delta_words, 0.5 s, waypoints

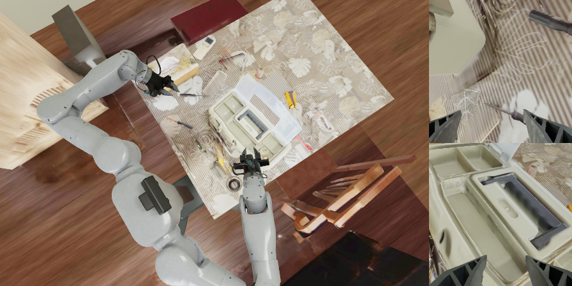R 151 984 160, 5 58 81, 97 -23 10, 29. L -191 1045 447, 66 73 -15, -75 66 -11, 47. Camera 1213, 0 98 19, 100 0 0

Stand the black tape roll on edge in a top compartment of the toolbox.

R left 16 down 27 near 89 tipnear 9 ccw 20 tipright 3 open 12 L right 20 down 30 away 18 tipaway 23 cw 31 tipleft 4 close 10
